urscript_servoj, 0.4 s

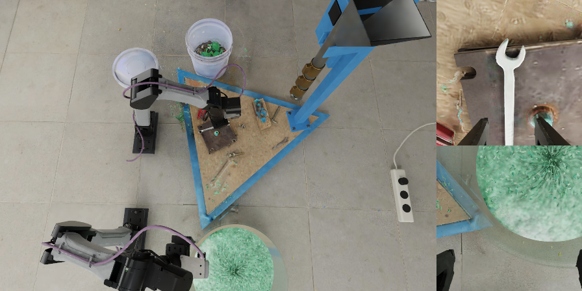R joints -13 75 90 -79 -7 -12, 274 -273 297, 45 2 -89, 2 -100 -1, 90. L joints 5 104 72 -52 -1 -16, 346 266 71, 9 3 -100, 36 -93 0, 31. Camera 353 -134 1111, -1 27 -96, 100 3 0
servoj([-0.2297, 1.3070, 1.5730, -1.3823, -0.1177, -0.2145]) # right
rq_move(0) # right
servoj([0.0903, 1.8219, 1.2616, -0.9152, -0.0214, -0.2792]) # left
rq_move(166) # left

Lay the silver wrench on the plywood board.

servoj([0.1043, 1.8410, 1.2567, -0.9065, -0.0026, -0.2520]) # left
rq_move(165) # left
